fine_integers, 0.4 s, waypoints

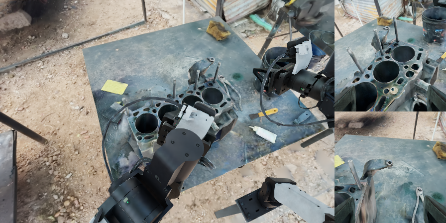R 317 -357 373, 93 17 -32, 17 -98 0, 70. L 235 -71 380, 69 -65 -32, -71 -69 -14, 69. Camera 47 69 773, 50 -20 -84, -37 -93 0
31746,-35713,37275,-24599,-2159,-17714,6955,23504,-7114,38014,20740,-10049,15743,6944

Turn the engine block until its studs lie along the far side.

31705,-35791,37121,-24618,-2032,-17699,6996,25559,-6260,37323,21654,-7590,15466,7010
